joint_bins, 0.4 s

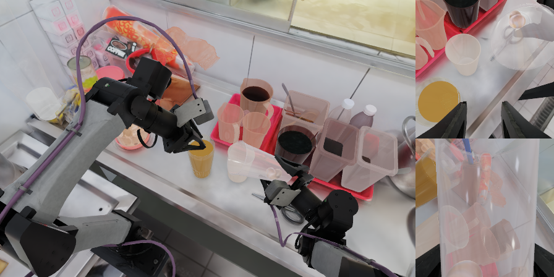R joints 10 87 23 63 -55 -57, 310 -37 207, 43 90 -1, 50 -23 83, 68. L joints 2 65 73 -69 35 39, 250 143 285, 41 -56 -72, -74 -67 9, 28. Camera -60 -49 767, 54 29 -79, 48 -88 0

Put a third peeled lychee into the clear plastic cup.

128 128 128 128 128 128 188 166 148 145 105 125 126 82
